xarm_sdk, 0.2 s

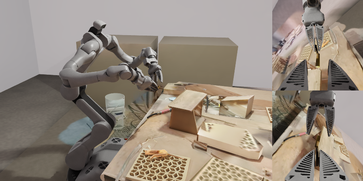R 471 -226 313, 50 67 -55, 76 -4 65, 14. L 471 -143 327, 26 -82 -50, -74 17 -66, 71. Base. Camera 615 -1765 867, -17 92 -34, 98 18 0
right.set_servo_cartesian([470.9, -225.9, 312.9, 130.2, -31.9, 119.2])
right.set_gripper_position(96)
left.set_servo_cartesian([471.4, -143.4, 326.6, -127.5, -34.3, -139.1])
left.set_gripper_position(501)
base.move(0.0, 0.0, 0.0)

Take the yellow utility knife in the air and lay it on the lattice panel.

right.set_servo_cartesian([470.9, -225.9, 312.9, 130.2, -31.8, 119.3])
right.set_gripper_position(0)
left.set_servo_cartesian([459.1, -134.9, 343.3, -127.6, -34.6, -138.8])
left.set_gripper_position(788)
base.move(-0.1, 0.0, 0.0)
